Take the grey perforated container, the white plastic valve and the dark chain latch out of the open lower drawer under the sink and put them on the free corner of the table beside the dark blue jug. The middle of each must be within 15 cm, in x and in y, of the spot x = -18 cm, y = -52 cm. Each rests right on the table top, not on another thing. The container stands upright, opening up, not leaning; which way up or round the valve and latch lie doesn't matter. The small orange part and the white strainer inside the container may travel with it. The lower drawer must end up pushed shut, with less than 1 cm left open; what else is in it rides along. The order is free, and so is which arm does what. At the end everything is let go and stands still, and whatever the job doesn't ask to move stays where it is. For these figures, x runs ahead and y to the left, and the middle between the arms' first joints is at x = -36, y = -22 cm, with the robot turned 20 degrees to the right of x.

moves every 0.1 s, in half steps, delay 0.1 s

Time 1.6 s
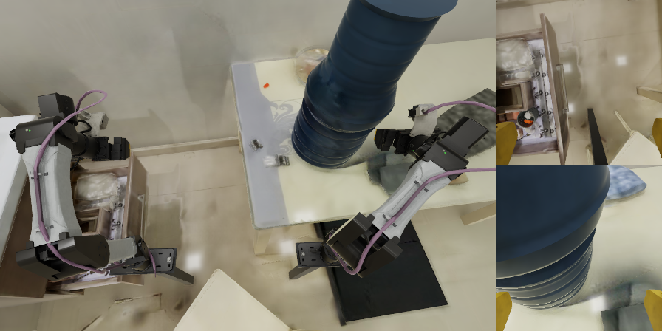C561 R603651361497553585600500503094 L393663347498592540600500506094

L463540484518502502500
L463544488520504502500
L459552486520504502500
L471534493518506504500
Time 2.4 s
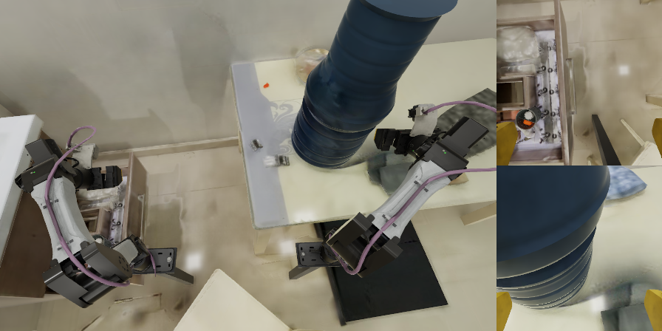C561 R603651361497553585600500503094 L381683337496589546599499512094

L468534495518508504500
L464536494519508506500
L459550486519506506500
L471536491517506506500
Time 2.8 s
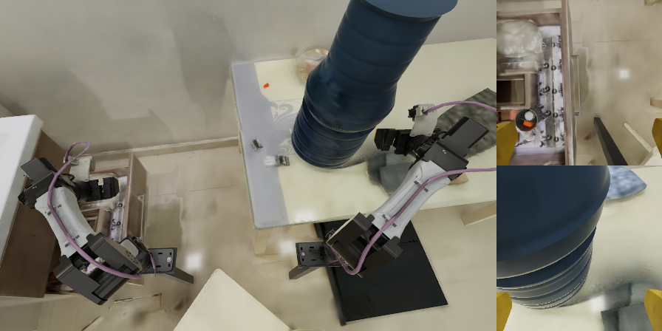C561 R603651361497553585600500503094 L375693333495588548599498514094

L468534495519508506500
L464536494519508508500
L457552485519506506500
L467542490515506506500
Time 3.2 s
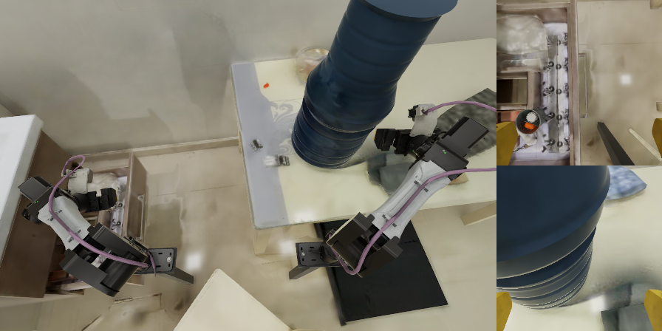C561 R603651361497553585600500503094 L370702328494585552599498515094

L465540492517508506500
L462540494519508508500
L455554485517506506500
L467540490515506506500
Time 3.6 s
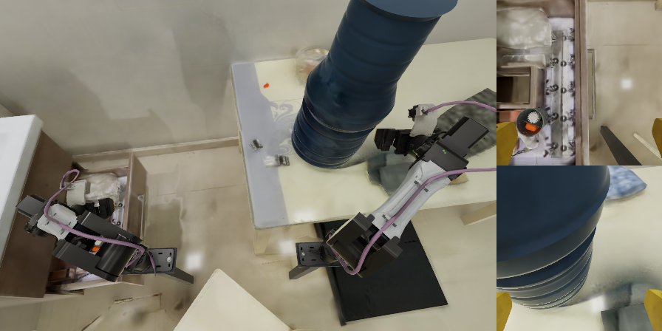C561 R603651361497553585600500503094 L365712324494584554599497517094

L463538492517506510500
L459540492519506510500
L454554483517504508500
L463542488515506508500
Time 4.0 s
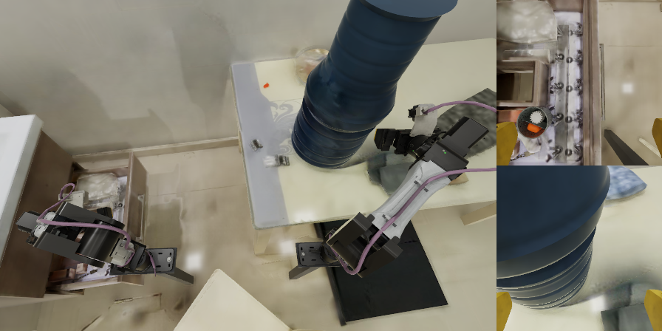C561 R603651361497553585600500503094 L359722320493582557598496518094

L461538490517506510500
L457540489519506512500
L454554481519502508500
L465542488515504508500
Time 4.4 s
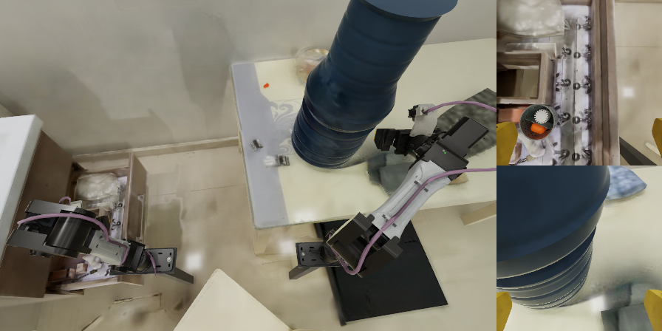C561 R603651361497553585600500503094 L354731316492580560598496519094

L461540488515504512500
L455540487515502512500
L448554478515500510500
L453538485513500509500
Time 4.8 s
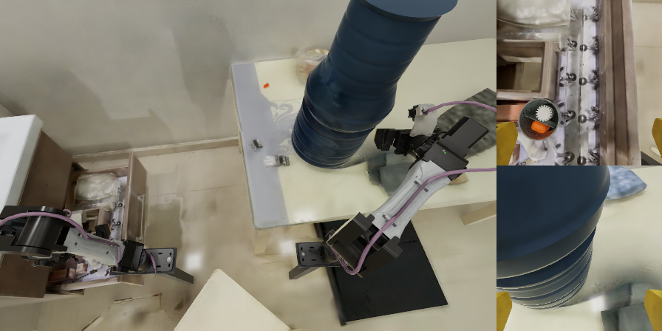C561 R603651361497553585600500503094 L350742312492578562598495520094

L453538485511500511500
L458542483509498511500
L458560477507496507500
L463568472504494504500
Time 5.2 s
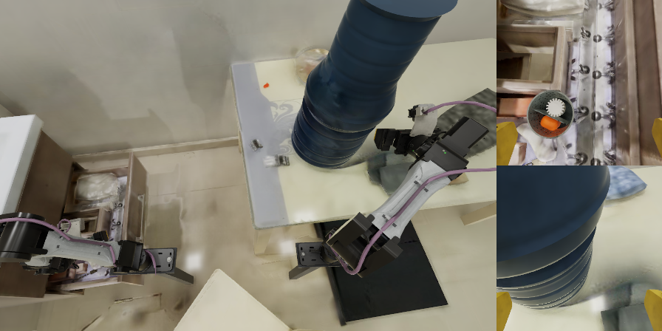C561 R603651361497553585600500503094 L344751308489578562597497522094

L463568472501492506500
L469558475499492506500
L475552475498492504500
L478546478496492502500
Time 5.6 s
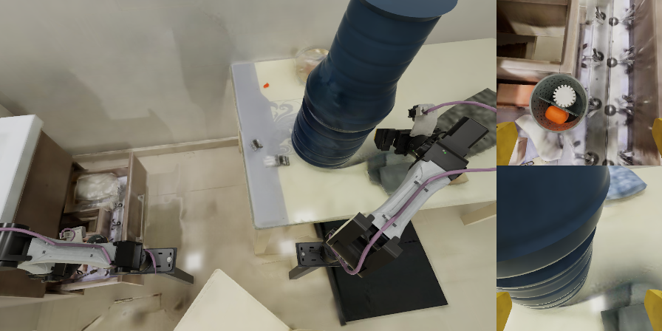C561 R603651361497553585600500503094 L340762304486578561596497526094

L482542478494492501500
L488538481494492499500
L492526483496494498500
L494524485498492496500
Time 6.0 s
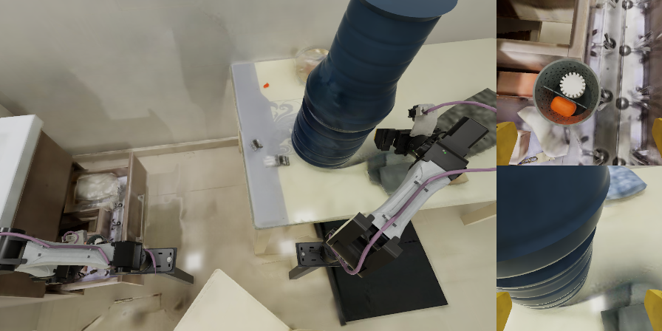C561 R603651361497553585600500503094 L338769302484580558596499528094

L495520487498492496500
L499522488498492496500
L503524488499492494500
L501524488499492494500
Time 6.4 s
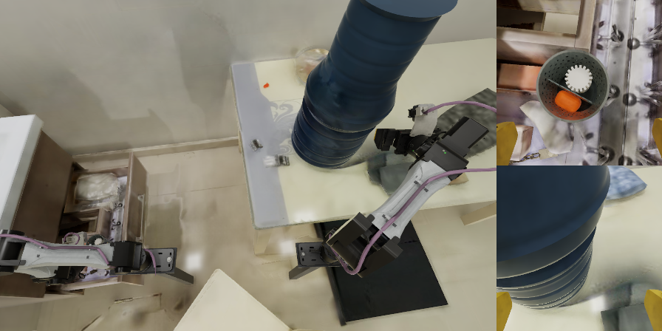C561 R603651361497553585600500503094 L337771300482581556595500530094

L501524488499492494500
L501516490499494494500
L501512492500494496500
L503508494500496496500
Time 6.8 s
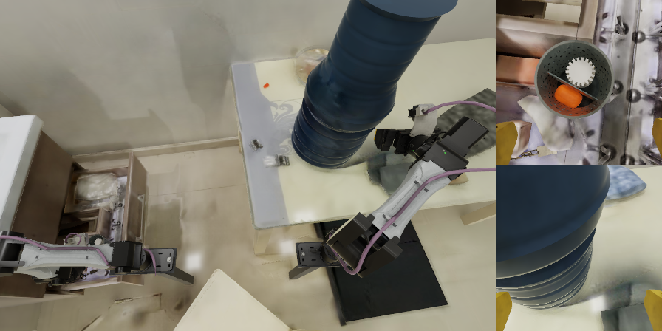C561 R603651361497553585600500503094 L337774299482582554595501531094

L504506496503496494500
L506506497503496494500
L506506497503496494500
L506506497503496494500
L506506497503496494500
L506506497503496494500
L508506499503496494500
L506506499503496494500
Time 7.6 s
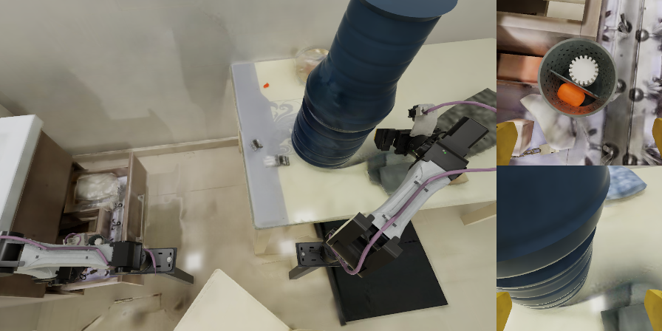C561 R603651361497553585600500503094 L336774299481583553595501532094

L506504501503498494500
L504502500
L504502500
L506502501
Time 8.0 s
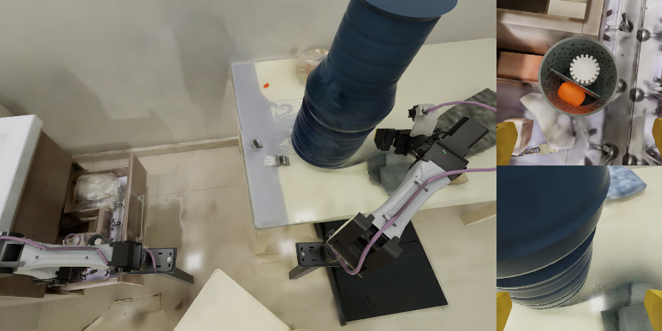C561 R603651361497553585600500503094 L336774298481583553594501533094

L508502501
L508502501
L506502501
L506502501
L506502501
L506502501
L504518504
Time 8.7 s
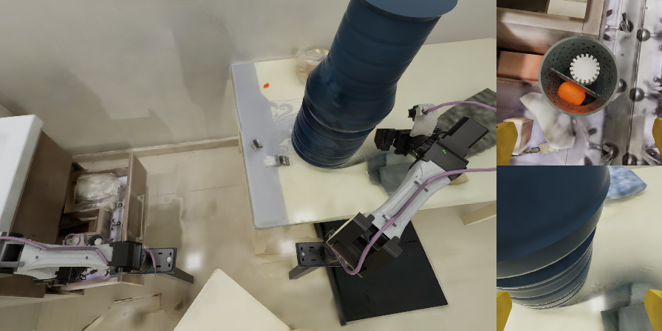C561 R603651361497553585600500503094 L336774298481583553594500533094

L501532508
L496556516
L489570525
L486550523
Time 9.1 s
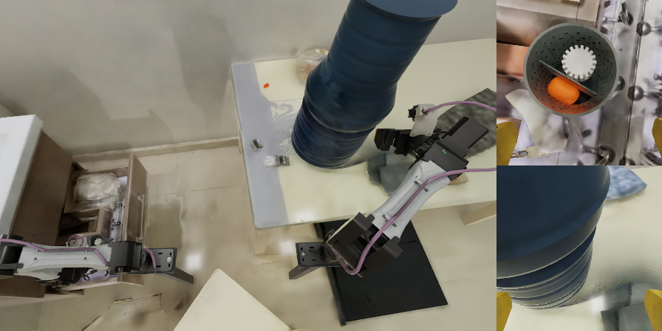C561 R603651361497553585600500503094 L338781299484583553594496534094

L478534534501502506500
L472520539501500508500
L467518545499500508500
L475516546
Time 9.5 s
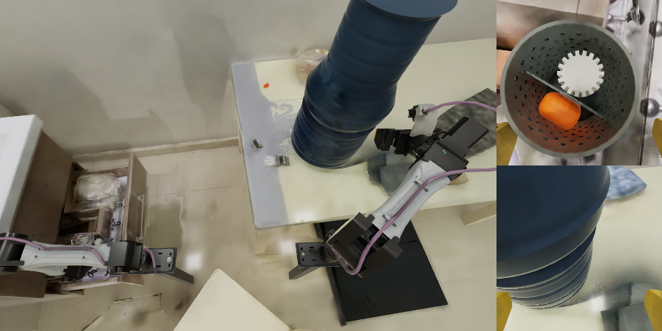C561 R603651361497553585600500503094 L335788303483583554594497534094

L483512528
L486512515
L491510505500498502494
L496508502500500500494
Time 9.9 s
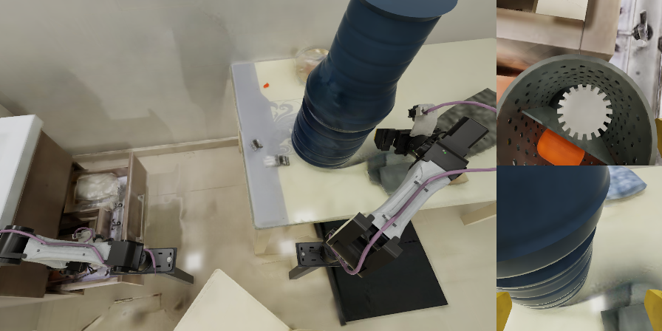C561 R603651361497553585600500503094 L333790308483583554594498533093

L498504504500500502488
L498502502500500502488
L502502502500500500488
L504504502500502500488
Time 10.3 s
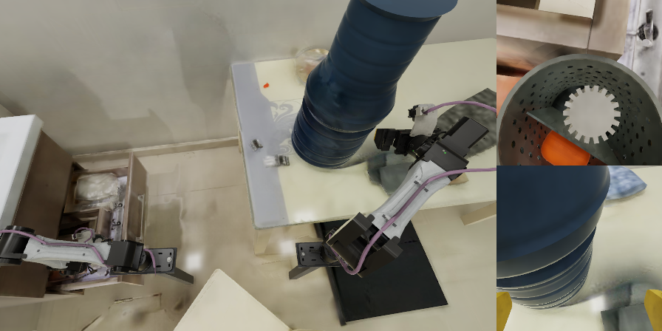C561 R603651361497553585600500503094 L333790308482582554594498534078

L504504502500502500488
L504504502500502500488
L494492503500502500494
L485478504500502500494
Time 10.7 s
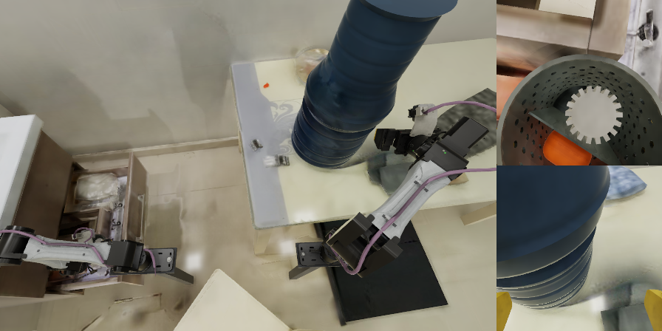C561 R603651361497553585600500503094 L332790308482582554594498534076

L479446504500500500494
L473412505500500502504
L473388505
L471382507501502506500
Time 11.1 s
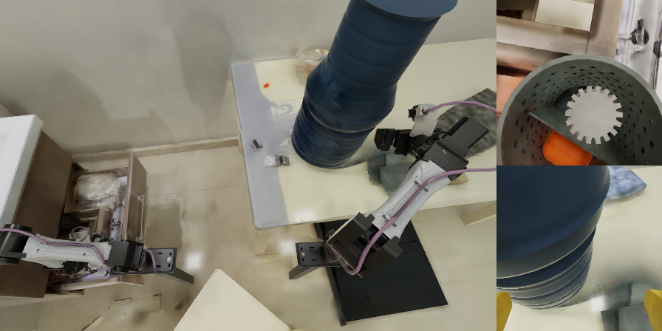C561 R603651361497553585600500503094 L332784308484583553594496534076

L485420506
L499458506
L510484505
L510488505
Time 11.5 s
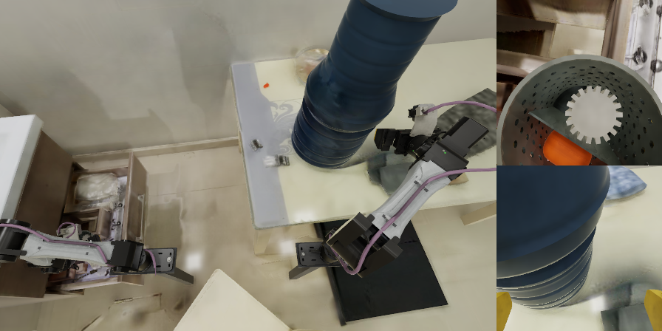C561 R603651361497553585600500503094 L328774308482583553594499534076

L501486506
L495486506
L493486505
L493484505
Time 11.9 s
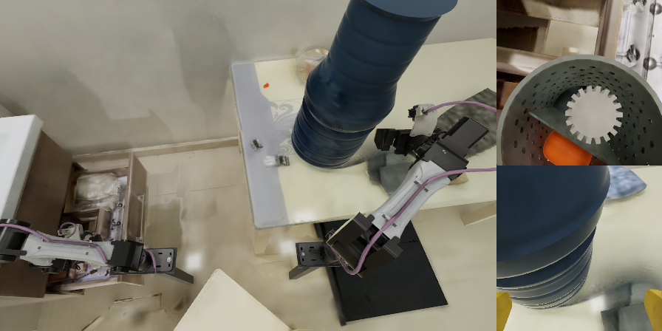C561 R603651361497553585600500503094 L330774308484583553594496534076

L493484505
L493484505
L493484507
L493486507
L491486505
L489484505
L489484505
L498470504
L504456502
L520422500503502506500
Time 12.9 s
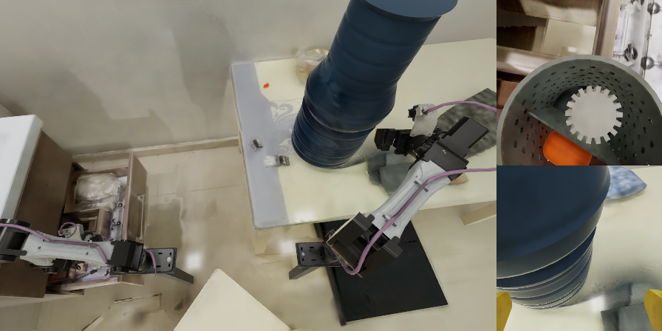C561 R603651361497553585600500503094 L331773308485583553594496534076

L528398499503504508500
L550378507505510509500
L563372517505514507500
L585380533506522503500
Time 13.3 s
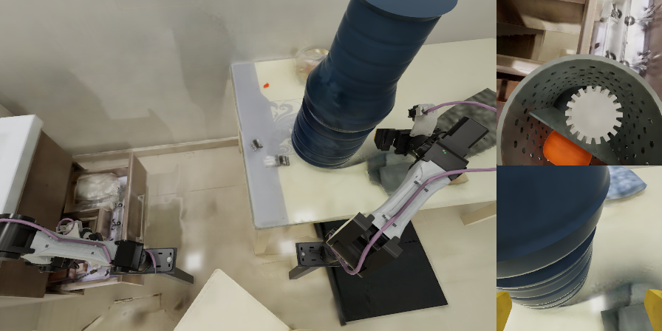C561 R603651361497553585600500503094 L338759307483583553594498533076

L599390549506528501500
L612400562504534496500
L618404565505536494500
L618404563505534492500
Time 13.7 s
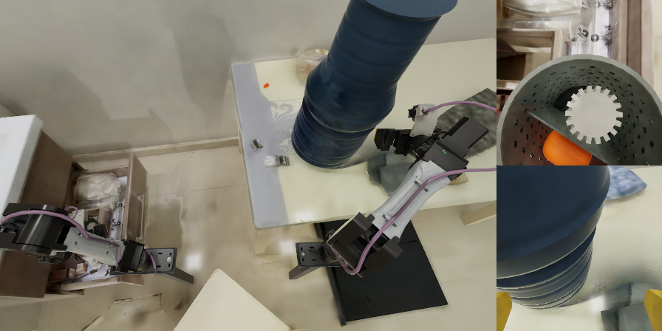C561 R603651361497553585600500503094 L351741313487582555598502521076

L620406559503532492500
L627410556501530488500
L629412552500528486500
L628416546498524484500
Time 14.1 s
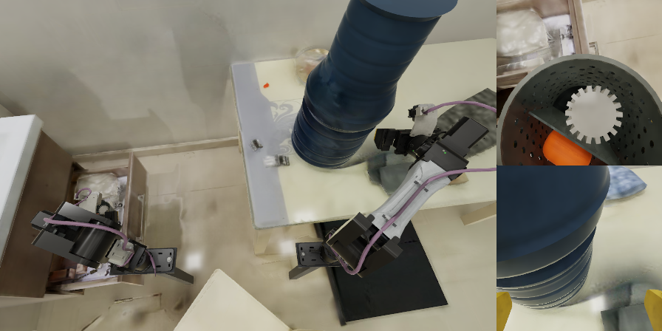C561 R603651361497553585600500503094 L367724324496581559600505500076

L622416541494522485500
L612412542493520489500
L608410542495518493500
L609414538495516493500
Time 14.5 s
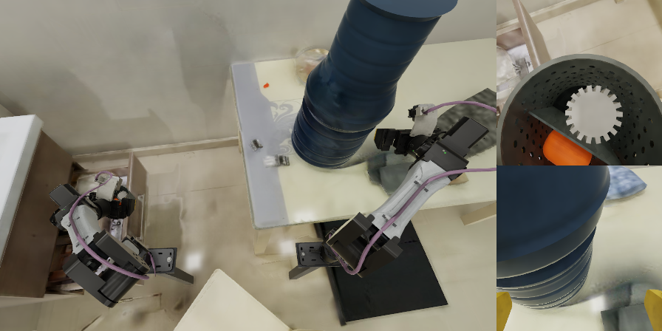C561 R603651361497553585600500503094 L387711333510581557598501480076

L609418536494516495500
L593430530496510498500
L578440526498506500500
L564448523500502502500
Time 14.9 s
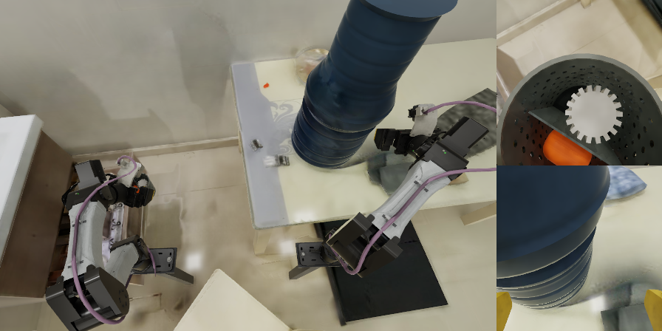C561 R603651361497553585600500503094 L407700338522583552593498463076

L540456522
L544456525506500503500
L551456528506502503500
L567452531508508503500
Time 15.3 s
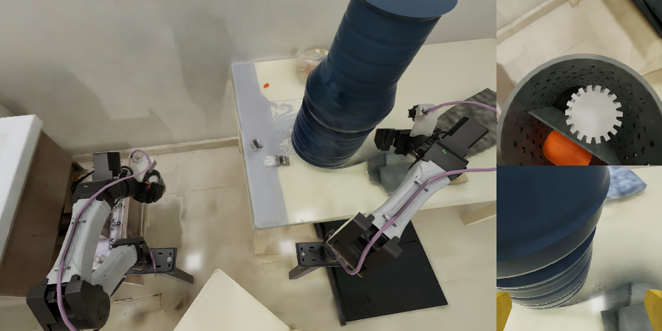C561 R603651361497553585600500503094 L417696340525584548591497458076

L551454530510504501500
L551456530510502501500
L557458530512502501500
L577454532512508501500
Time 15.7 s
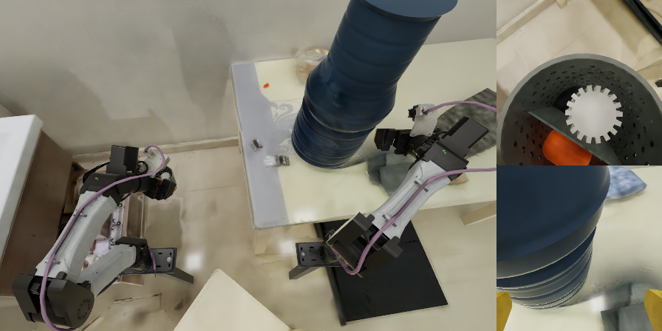C561 R603651361497553585600500503094 L427693341528586544587497451076

L559456532514506500500
L557456534516502498500
L565458535516504498500
L585458533516508498500
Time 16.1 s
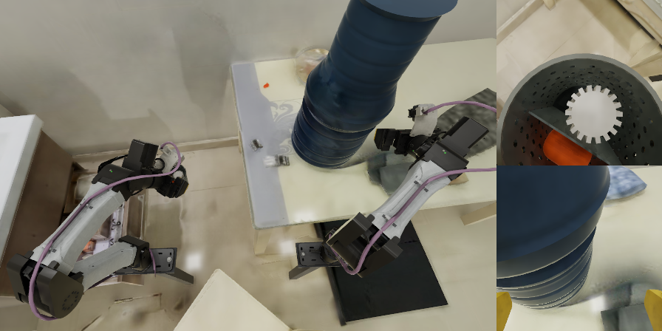C561 R603651361497553585600500503094 L438692342530587540583497445076

L569460534517506496500
L567460533517504494500
L571462532517504494500
L591462532517508494500
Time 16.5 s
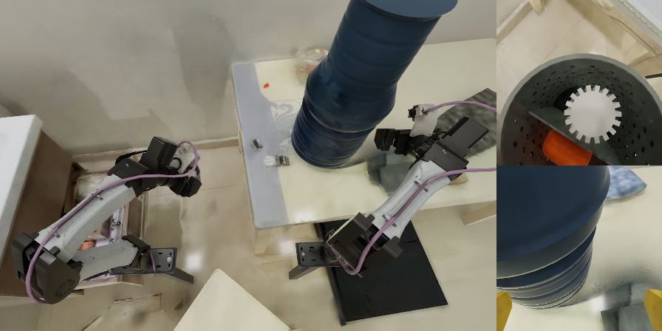C561 R603651361497553585600500503094 L449691343532587537579497439076

L573464528517506492500
L571466528517504492500
L578468526517506492500
L596470526517508492500
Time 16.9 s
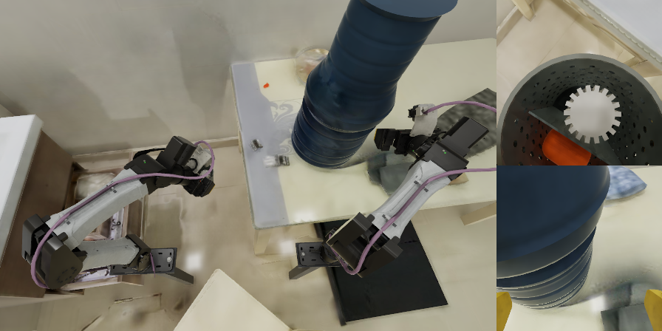C561 R603651361497553585600500503094 L460691343534587535575498434076

L578468524517506490500
L576470524517504490500
L580472523517506490500
L598474523515508490500
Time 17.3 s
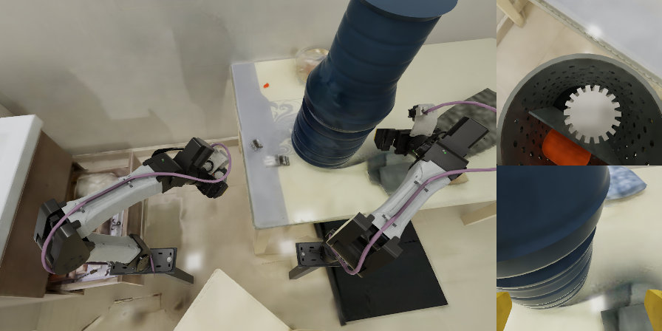C561 R603651361497553585600500503094 L471692342536587533570498429076

L578474518515506490500
L578474518515504488500
L583476517515506488500
L601480519515508488500
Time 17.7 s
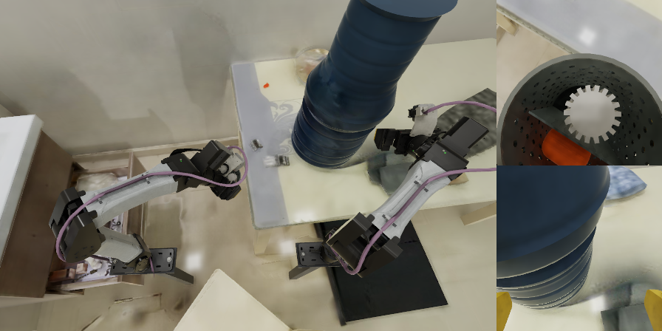C561 R603651361497553585600500503094 L481694342538587531566498425076

L611482514513510487500
L609482512513510487500
L607480513513508487500
L607482512513510487500
